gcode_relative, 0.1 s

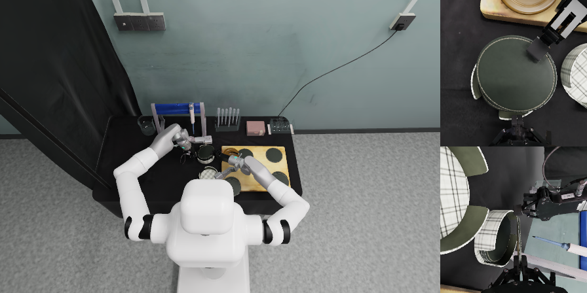R 496 4 82, 47 79 -39, 20 34 92, 4. L 501 112 44, 6 -27 -96, -98 -20 0, 0. Camera -153 -29 1329, 49 -1 -87, 2 -100 2

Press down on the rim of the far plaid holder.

T1 G91 G1 X1.7 Y3.4 Z-5.0 A0.0 B0.0 C0.0 S0.0
T2 G91 G1 X-0.1 Y-0.1 Z-0.6
